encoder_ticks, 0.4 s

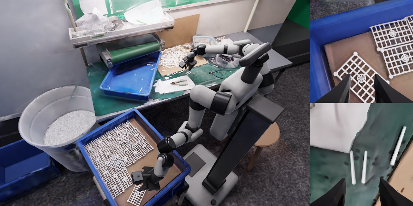R joints -46 49 -50 -91 -21 27 -72, 513 -261 51, 7 -2 -100, 100 2 7, 35. L joints 4 -8 99 -135 -58 66 -83, 28 601 111, 28 64 -72, 92 -39 1, 25. Camera -212 714 983, 50 -43 -75, -65 -76 0
1529,2604,1474,1007,1806,2354,1234,35,2097,1962,3177,510,1385,2804,1104,25

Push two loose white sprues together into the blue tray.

1535,2609,1479,1014,1810,2349,1237,35,2097,1962,3177,510,1385,2804,1104,26
